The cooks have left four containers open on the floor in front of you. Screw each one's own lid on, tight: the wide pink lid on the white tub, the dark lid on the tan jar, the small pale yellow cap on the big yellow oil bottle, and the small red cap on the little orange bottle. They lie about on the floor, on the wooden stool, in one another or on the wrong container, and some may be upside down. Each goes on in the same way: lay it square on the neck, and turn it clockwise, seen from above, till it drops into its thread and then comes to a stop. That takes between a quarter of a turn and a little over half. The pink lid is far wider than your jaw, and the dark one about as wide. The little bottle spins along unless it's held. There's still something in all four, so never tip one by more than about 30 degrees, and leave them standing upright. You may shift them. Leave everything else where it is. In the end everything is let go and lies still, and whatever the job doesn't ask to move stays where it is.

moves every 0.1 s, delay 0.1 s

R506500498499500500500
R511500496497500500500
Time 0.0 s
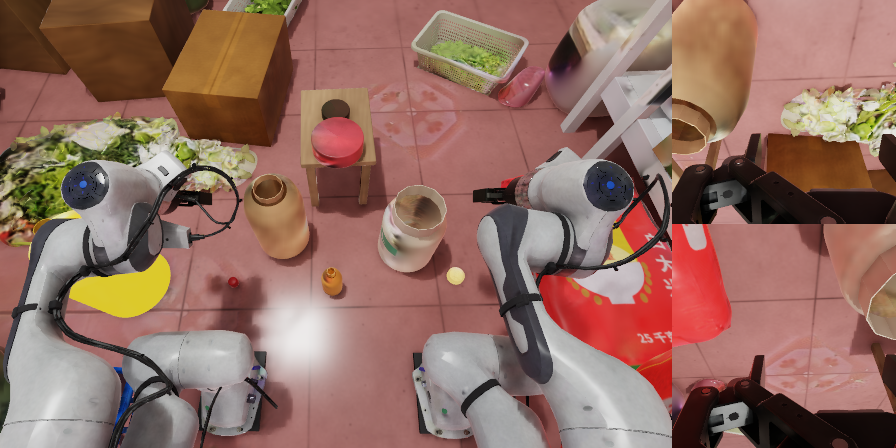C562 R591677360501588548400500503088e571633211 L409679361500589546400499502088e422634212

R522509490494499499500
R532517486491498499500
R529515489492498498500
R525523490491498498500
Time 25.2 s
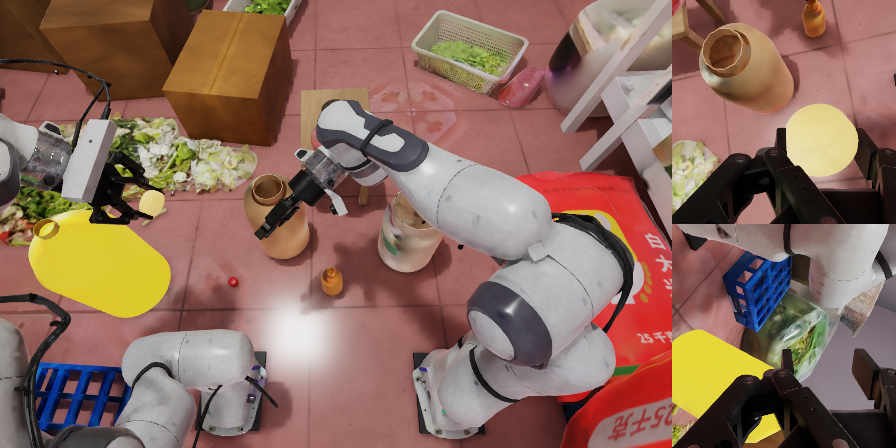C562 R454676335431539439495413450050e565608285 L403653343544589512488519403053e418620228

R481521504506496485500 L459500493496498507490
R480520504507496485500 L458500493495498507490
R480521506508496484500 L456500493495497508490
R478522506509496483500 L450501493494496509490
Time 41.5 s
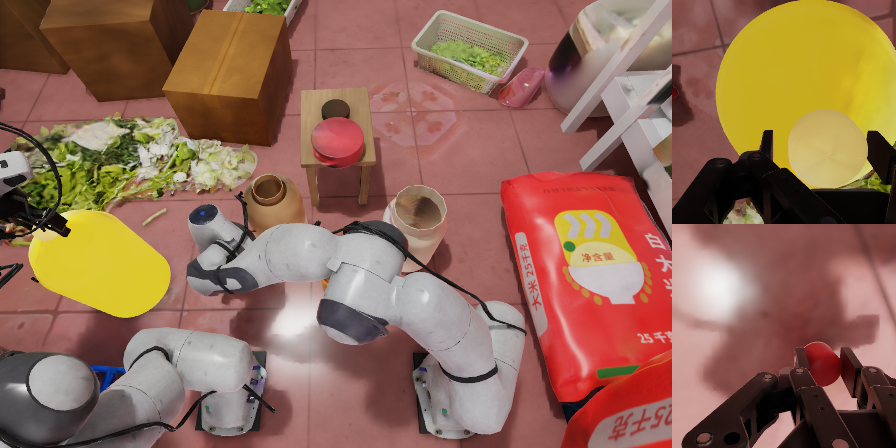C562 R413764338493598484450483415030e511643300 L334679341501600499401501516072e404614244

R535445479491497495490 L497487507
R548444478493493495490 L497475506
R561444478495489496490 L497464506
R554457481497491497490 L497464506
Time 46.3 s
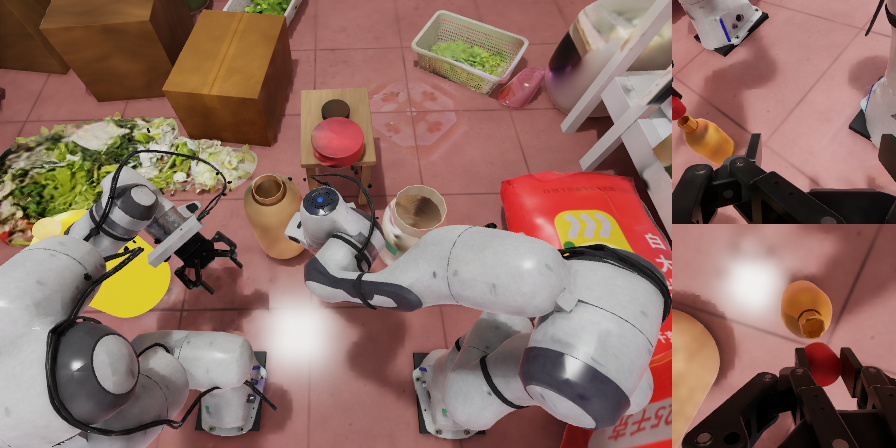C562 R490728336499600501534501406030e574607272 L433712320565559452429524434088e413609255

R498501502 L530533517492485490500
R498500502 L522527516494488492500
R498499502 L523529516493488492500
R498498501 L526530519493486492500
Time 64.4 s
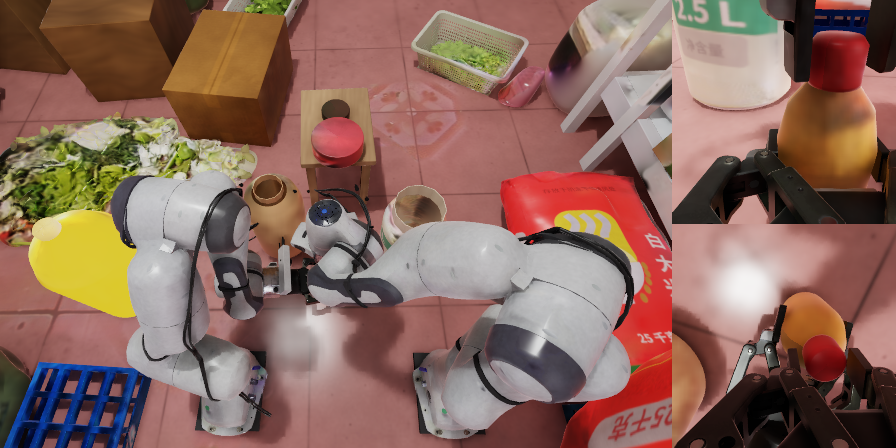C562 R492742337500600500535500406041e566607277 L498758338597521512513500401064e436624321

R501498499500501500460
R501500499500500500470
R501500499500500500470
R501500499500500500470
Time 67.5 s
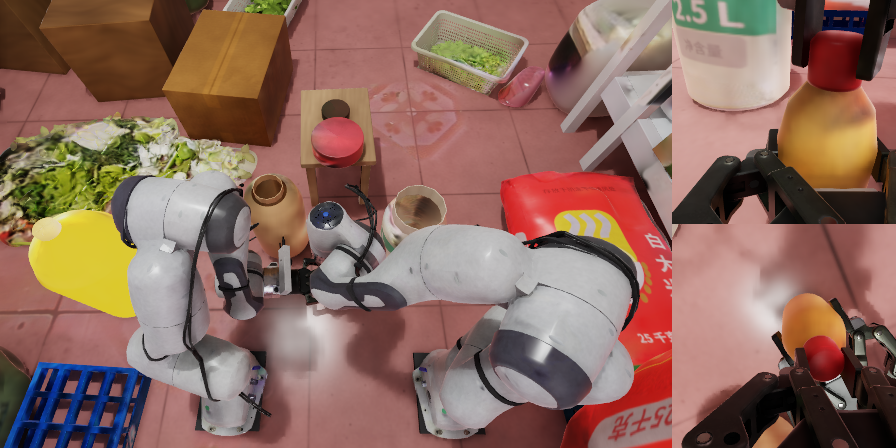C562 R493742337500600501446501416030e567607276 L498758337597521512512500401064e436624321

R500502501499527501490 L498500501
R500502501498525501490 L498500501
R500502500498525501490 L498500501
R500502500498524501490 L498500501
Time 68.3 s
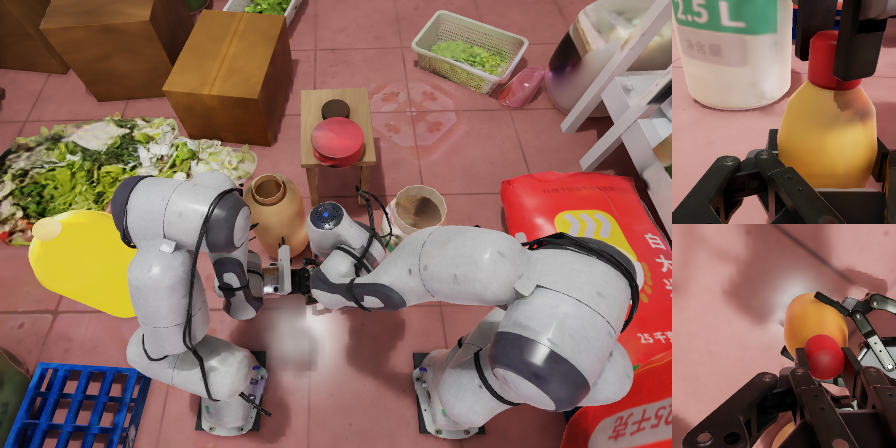C562 R493742337501600502415502447029e567607275 L498758338597521512512500401064e436624321

R500502499498525501490
R500502499498525501490
R500502499498526501490
R500502499498526501490
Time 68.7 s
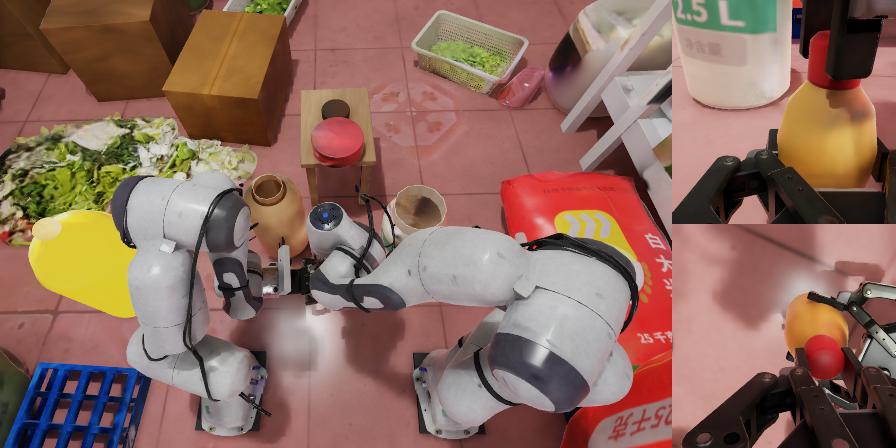C562 R493742337501600502406502465030e566607275 L498758338597522512512500401064e436624321

R500502499498520501490
R500502499498513501490
R500502499498508501490
R500502499498506501490
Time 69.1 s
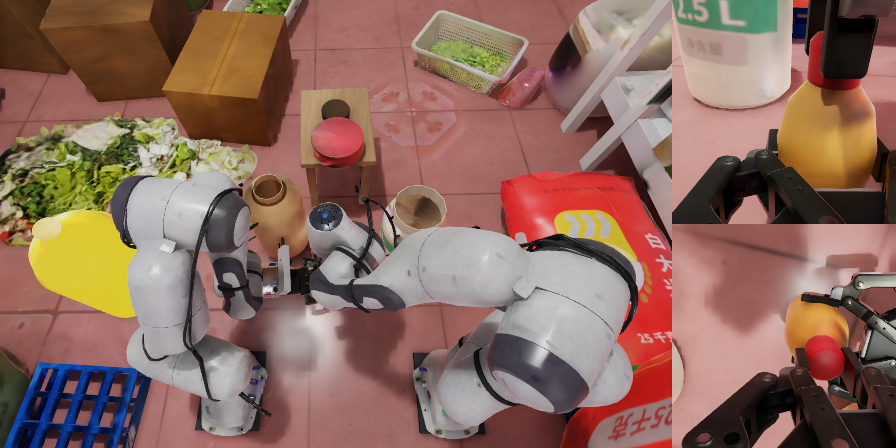C562 R493742338501600502403502478030e566607275 L498758338597522512512500401064e436624321

R500502499498505501490
R500502499498505501490
R500502499498504501490
R500502499499503501490
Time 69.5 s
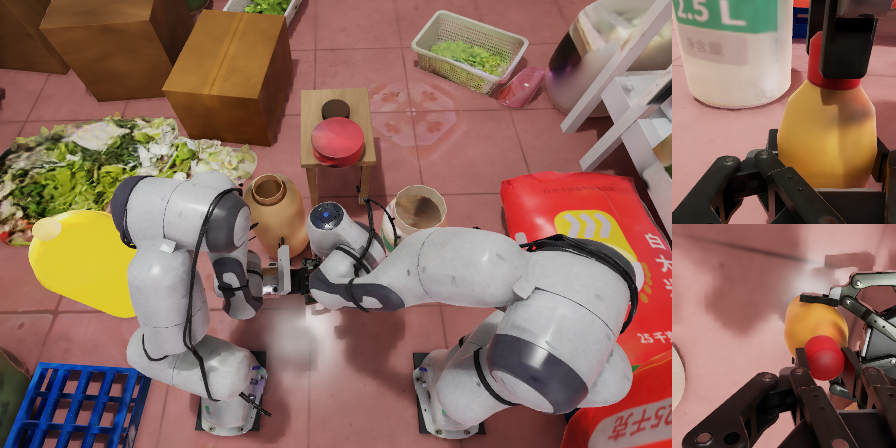C562 R493742338500600501402501481030e566607275 L498758338597522512512500401064e436624321

hold
hold
hold
hold
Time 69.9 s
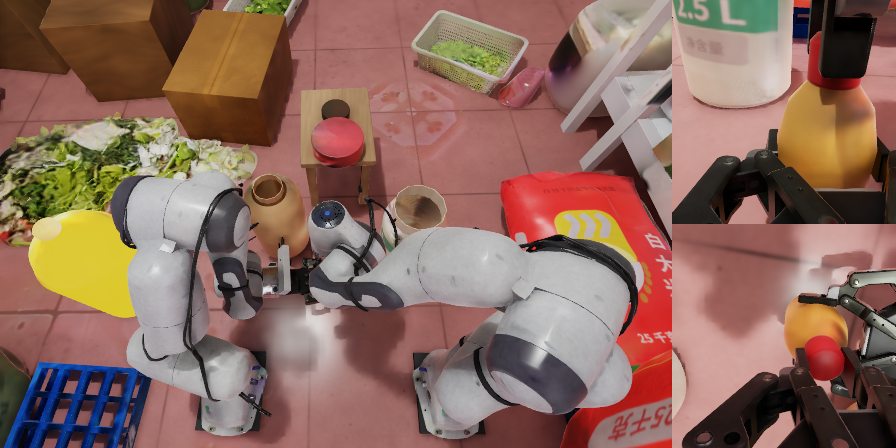C562 R493742338500600500402500483029e566607275 L498758338597522512512499401064e436624321

hold
R500501499500499500520 L501499500501500499525
R500501499500499500520 L501499500501500499525
R500501500499499500520 L500499500501500499525
R499499501500499500515 L500501499501500500519
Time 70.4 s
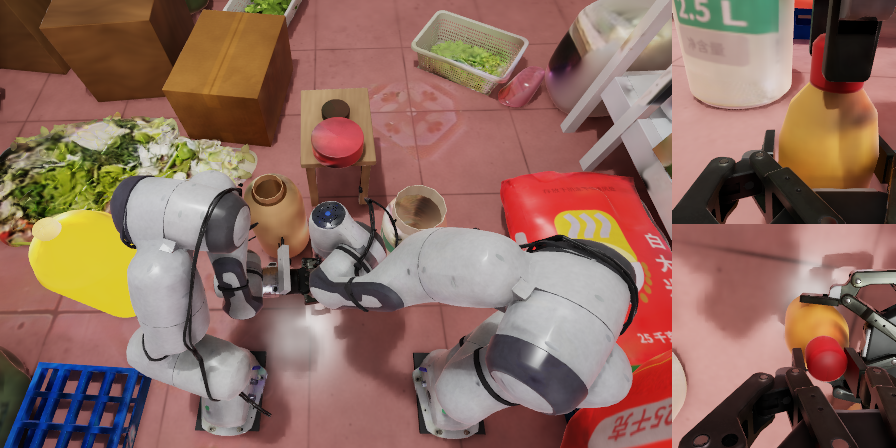C562 R494743336500600499401500483048e566607275 L497757339597520514514499401082e436624321

R496494504 L501503494501501501506
R495491506 L502502491
R495479506 L494498490
R495467506 L486494488
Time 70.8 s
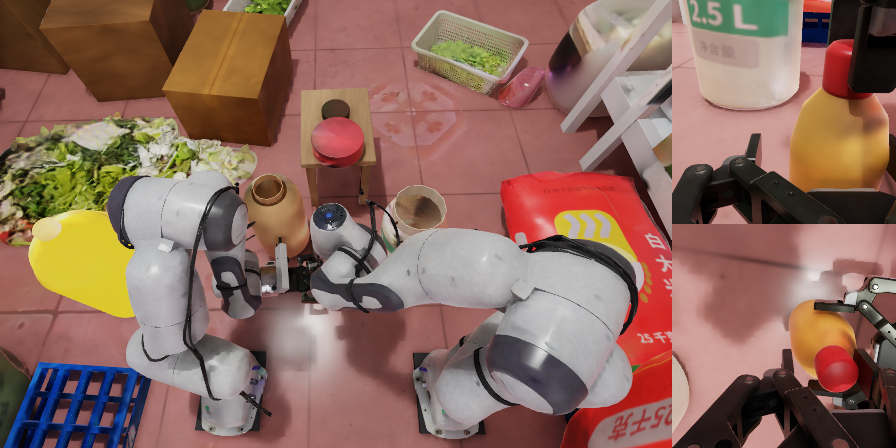C562 R494743336500600499401500483049e567607274 L497757340597520515515499401088e434624321

R497454510501496501500 L477489486502504501500
R498444515501494501500 L470484485504506501500
R499448517501493501500 L473482487504506501500
R503453527501489502539 L475481487507508501500
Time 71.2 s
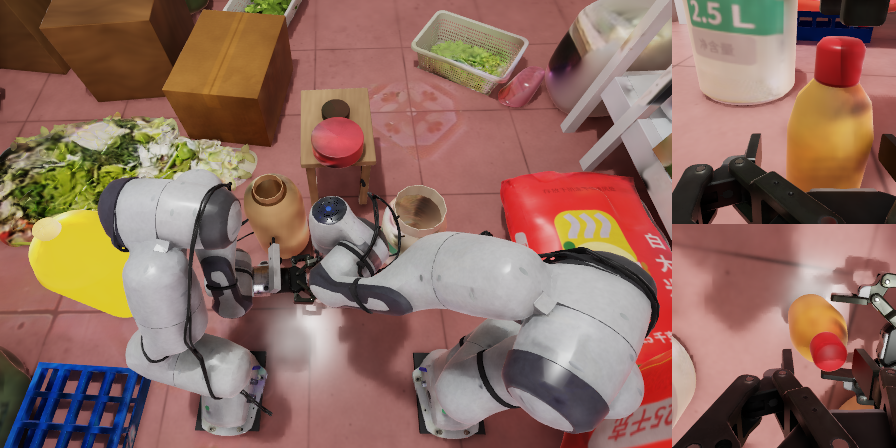C562 R494732337500600501402500482049e571607270 L489755339597521512512501401088e431622320

R507459535501485502539 L478482485510511501500
R509464540501483502539 L480484484511512502500
R511466545501482501525 L479486484513513502500
R511466547501480501512 L479487485514514502500
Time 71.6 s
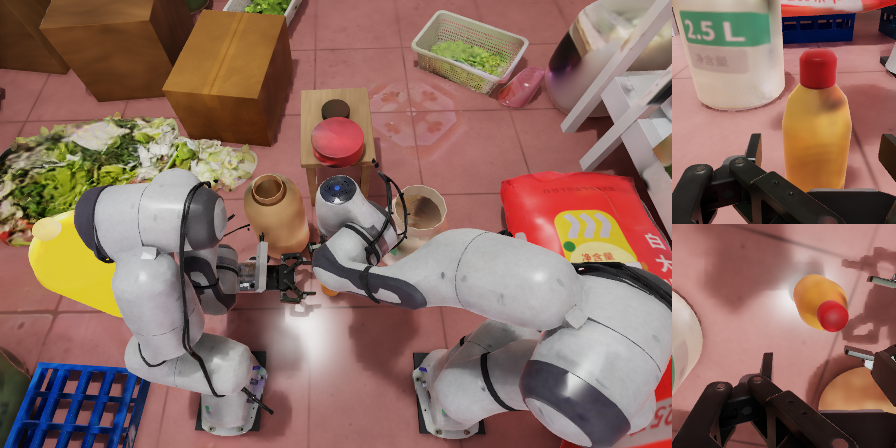C562 R497723345497600502405498470088e575607267 L482751336598520505503508400088e426619316

R512466547502480501500 L480488487515515502500
R513466549502479501500 L479487489515515502500
R514465549503478500500 L479487490516515502500
R514467547503479500500 L480487491515515502500
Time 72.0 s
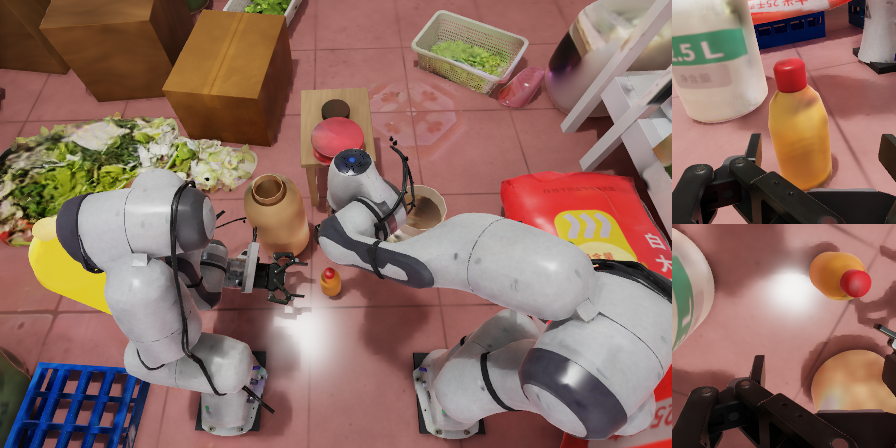C562 R501715356493600502412495453088e577607268 L475748334598521494490521403088e423617313

R514467548503479500500 L479486491516515501500
R515467549503478499500 L479484491517516501500
R515470546502479499500 L481485491516514501500
R515470548502479499500 L480484492516514502500
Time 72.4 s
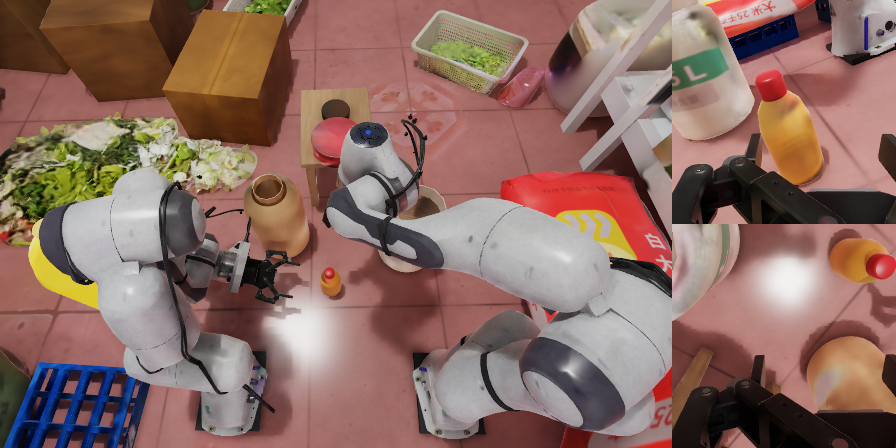C562 R505707365490599504423495437088e578607269 L469745332596523484477534409088e420615308

R515471550502478499500 L480482492517515502500
R513474548502480499500 L482482493516514502500
R512475551501480500500 L482480495517514502500
R512476553501479501500 L482478495517515502500
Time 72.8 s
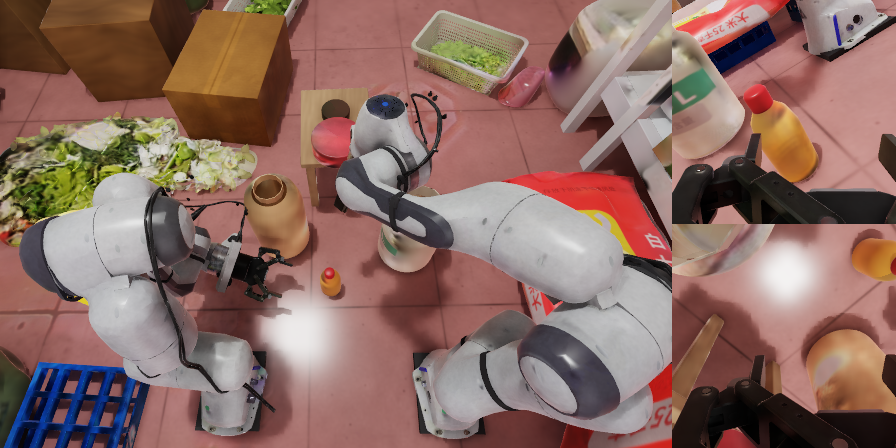C562 R510699375487599505436495423088e578607271 L463741330593527476466545418088e418612302

R511477551501480501500 L484479495516514502500
R511479555501480501500 L484477497517514502500
R511480557501479501500 L484475498518514503500
R510482555501481500500 L486475498517513503500
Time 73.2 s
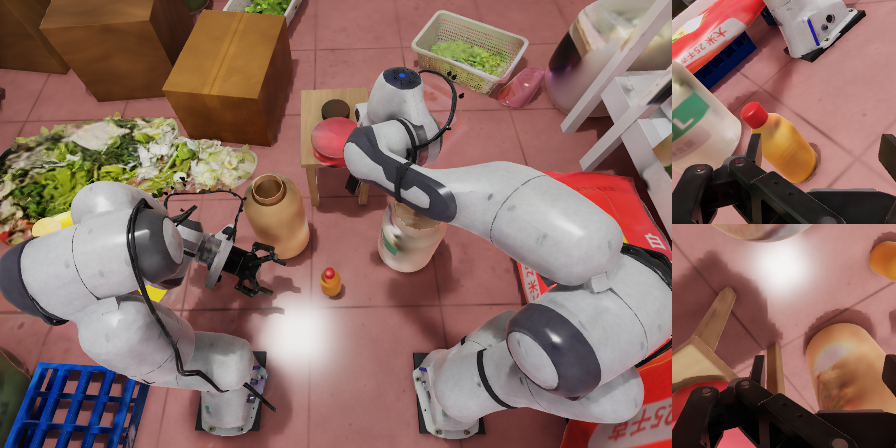C562 R513693385482598504452495413088e575607276 L458735330589533469455555430088e417609293

R510485558501480500500 L487471500518513504500
R509486560501478500500 L487467501519514504500
R508489554501480500500 L489470502517512504500
R508492557501479500500 L490465505519513505500
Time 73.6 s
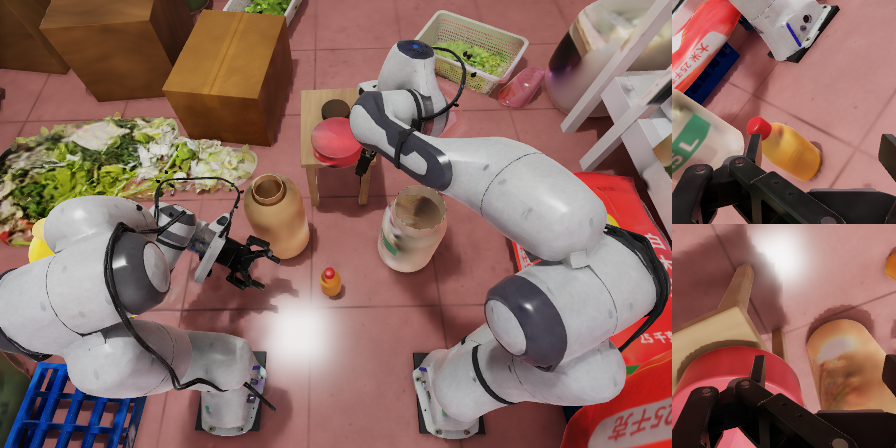C562 R516688397479598502469495405088e571608284 L454727331584540465446564444088e416607280

R508494558501477501500 L491460507520514507500
R506496550501481500500 L493467506516512506500
R506499549502481499500 L496464510516512507500
R505501547502479499500 L497462512516512509500
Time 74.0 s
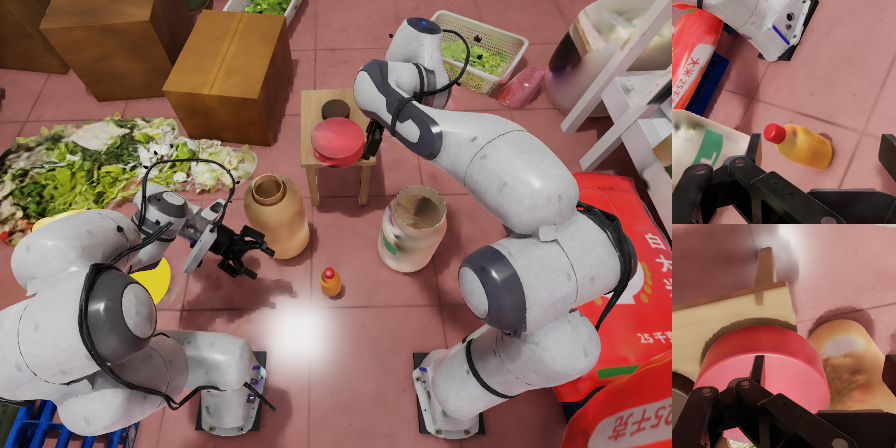C562 R517687408475597499486495401088e566610294 L452717333579549464440569461088e415607267

R504501542502480500500 L498466513514512509500
R504503541501480500500 L499463517515512509500
R505505541502480500500 L501461520515513509500
R504506539502480499500 L501462521514513509500
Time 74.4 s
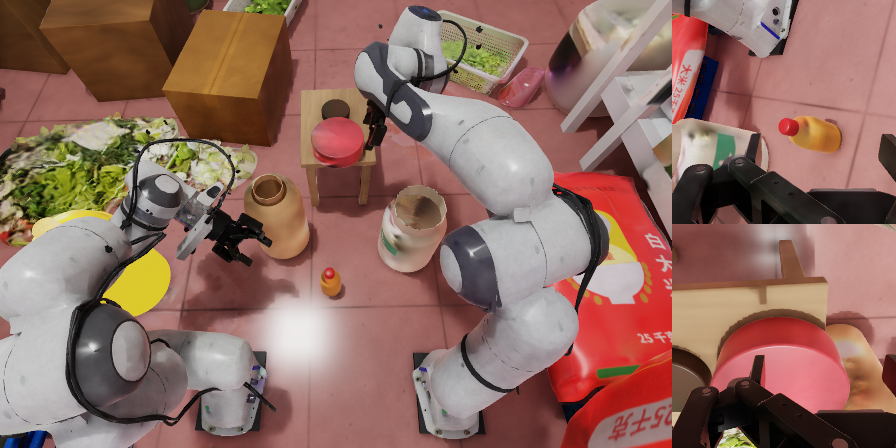C562 R518688416473596496504497400088e562614302 L451706338573559465433570477088e415608259

R503507537502480499500 L502462524514513510500
R502508534502480499500 L503462527514514510500
R501508533502481500500 L503463529514514509500
R501507529501484500500 L504464532514515508500
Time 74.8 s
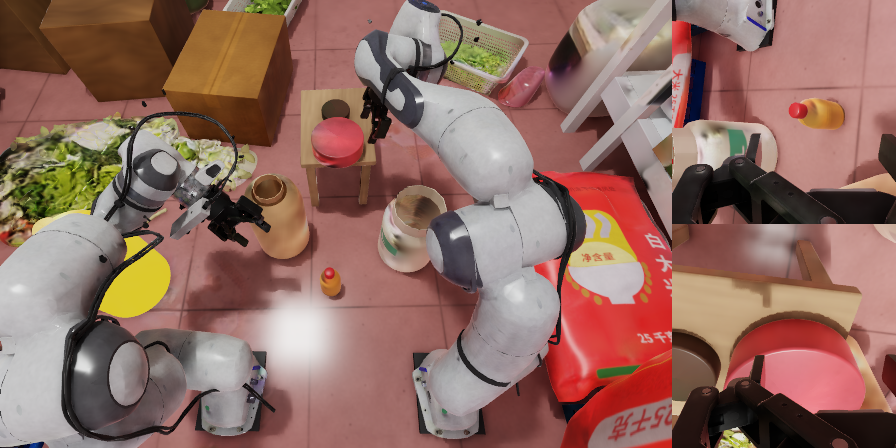C562 R518690421473596494519499402088e559617309 L451697345566567467427568491088e416609256

R502506525501487499500 L503466535514517507500
R503505521501489499500 L503470535513517506500
R502503517501492499500 L503475540513519505500
R503502514501494498500 L504479545513521505500
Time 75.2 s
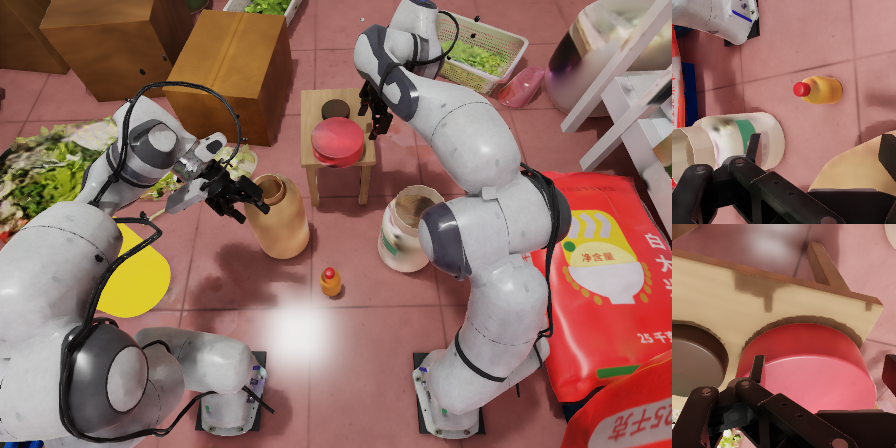C562 R517692425472596492529500404088e558620314 L451686353559575470423564509088e415609257

R503501512500495498500 L505486542511519505500
R504501511500496498500 L509489546511521505500
R504501512500496498500 L512491549513523505500
R505502512501496498500 L512494540510519504500
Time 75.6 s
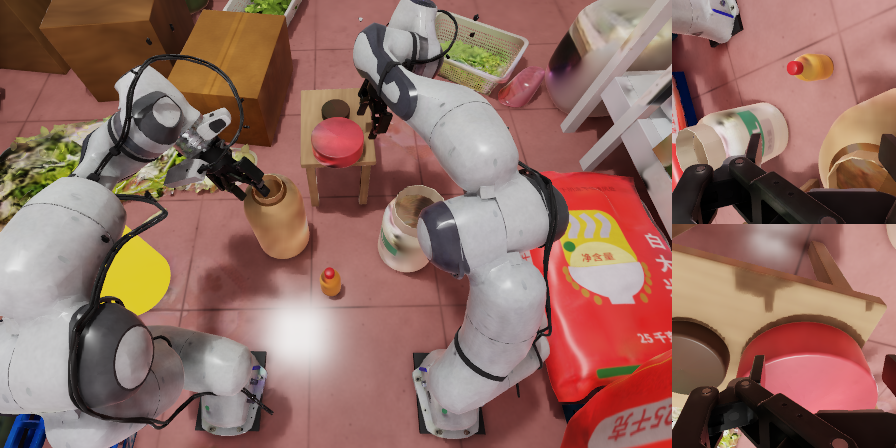C562 R517692425472596491530500405088e557621315 L451679365552581472425559531088e416607265

R504501512501496498500 L518497541511520506500
R502499511501497499500 L522500543513521507500
R500495508 L520501536512518506500
R500494504 L526504539513518506500
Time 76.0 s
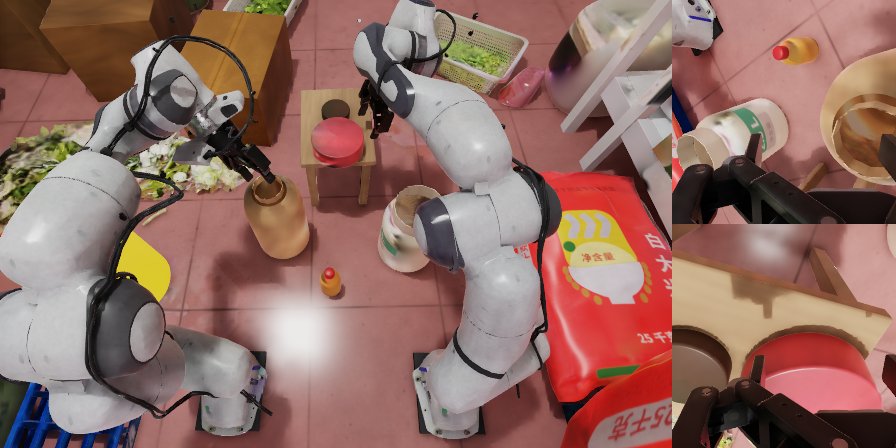C562 R518694428474596489533499406088e557623318 L455677374545585474429552547088e418607273

R500494501 L529507541515519507500
R501496498 L526507536513517506500
R501498498 L529510538513518506500
R501500497 L530512541515519506500
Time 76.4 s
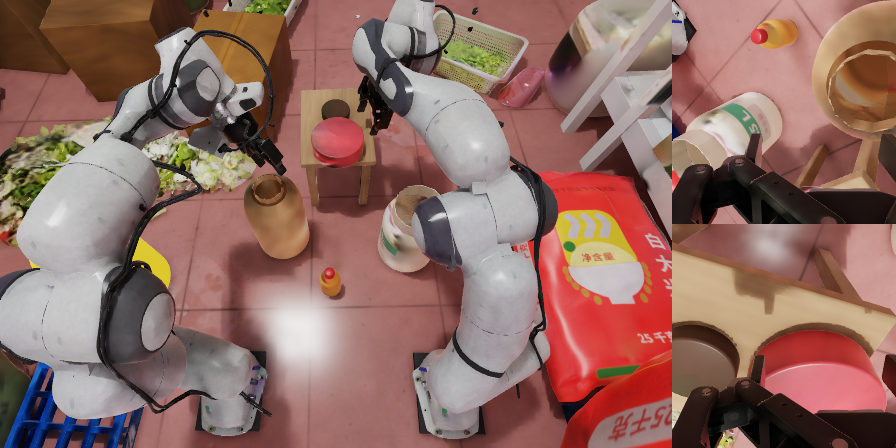C562 R518692429474596490534500406088e556624319 L461679382538590479434543562088e421607278

R502500497 L527511538513516506500
R502500497 L528514540514517506500
R501500497 L529515543516518505500
R501500497 L526514538514517504500
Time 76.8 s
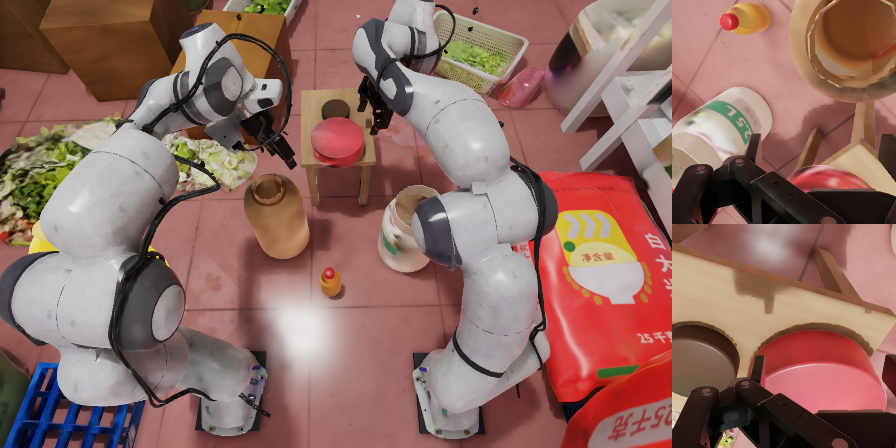C562 R518692429474596490534500406088e556624319 L467682392533594487441531575088e423607282

R501500497 L526516540515517504500
R501500497 L526517540515518505500
R501500497 L524515537514516504500
R501500497 L524515534513515504500
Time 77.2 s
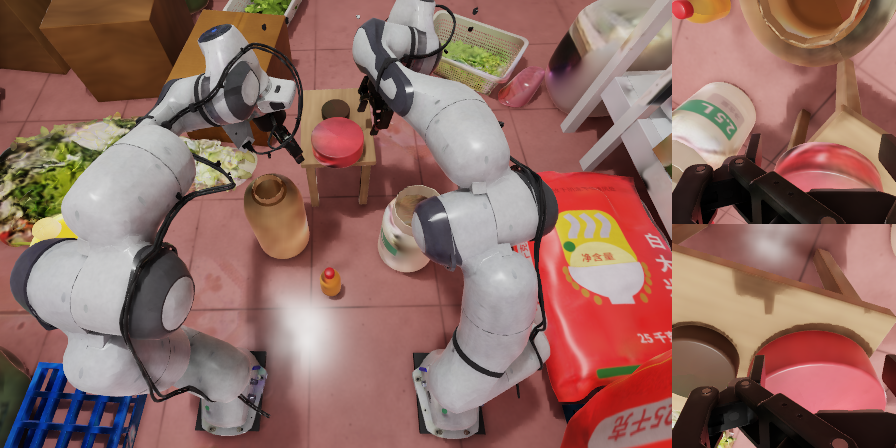C562 R518692429474596490534500406088e556624318 L471686401530595497450519585088e425608286

R501500498 L522513531511514504500
L520511528510513504500
L519510525509512503500
L519508522508511503500
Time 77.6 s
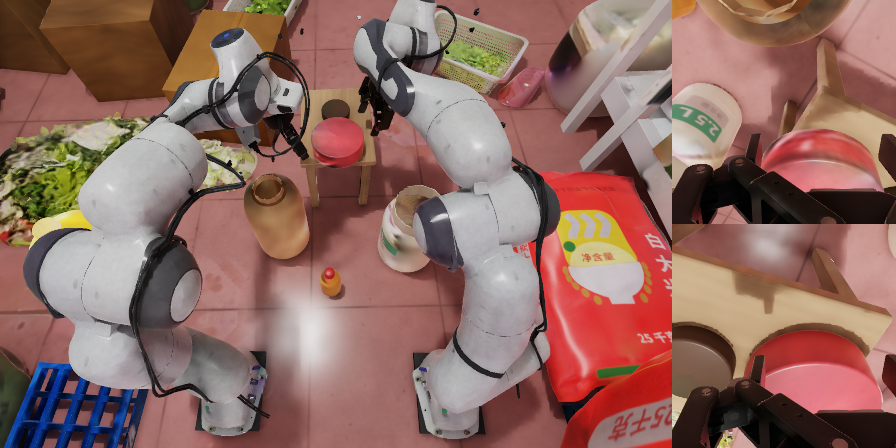C562 R519692428473596490534499406088e557623318 L473689408528596503457510590088e427608289

L518507518507509503500
L517507517506509503500
L517506516506508503500
L517507516506509503500
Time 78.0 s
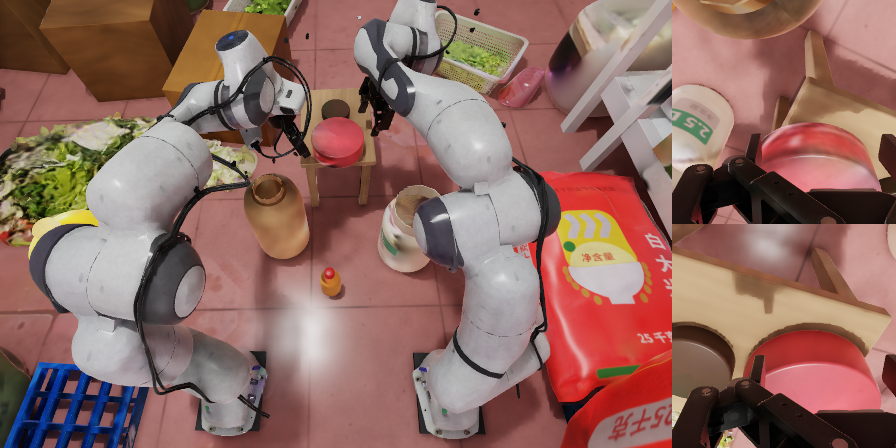C562 R519692428473596490534499406088e557623318 L474690411528596506460506592088e428609291

L518507517506509503500
L517507514505508503500
L517505512504507503500
L516504510503506502500
